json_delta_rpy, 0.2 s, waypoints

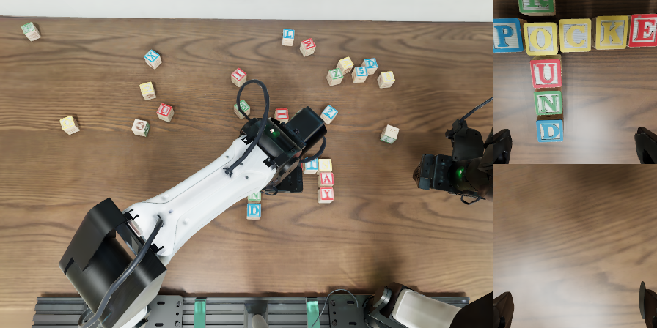R 264 -375 113, 24 -3 -97, -18 -98 -1, 80. L 259 -23 110, 10 -6 -99, -1 -100 5, 80. Camera 62 34 787, 32 -2 -95, 0 -100 2

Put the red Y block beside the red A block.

{"right": {"position": {"x": -0.4, "y": -0.5, "z": -0.2}, "rotation": {"roll": -0.1, "pitch": -0.2, "yaw": -0.2}, "grip": 0.78}, "left": {"position": {"x": 1.6, "y": 72.0, "z": 10.6}, "rotation": {"roll": -0.3, "pitch": -2.2, "yaw": -2.5}, "grip": 0.78}}
